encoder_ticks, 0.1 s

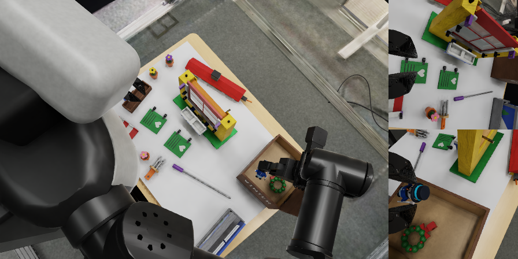R joints -48 -52 58 -87 -50 78 36, 368 -291 176, -17 33 -93, 50 -79 -37, 36. L joints 45 62 -7 -133 13 25 -22, 199 169 173, 24 -59 -77, -93 -37 0, 22. Camera 117 -236 1142, 15 19 -97, 78 -62 0
1498,1456,2707,1063,1478,2939,2459,36,2560,2757,1970,533,2197,2331,1794,22

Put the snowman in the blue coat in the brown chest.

1497,1486,2750,1128,1516,2892,2491,29,2560,2757,1970,533,2197,2331,1794,21
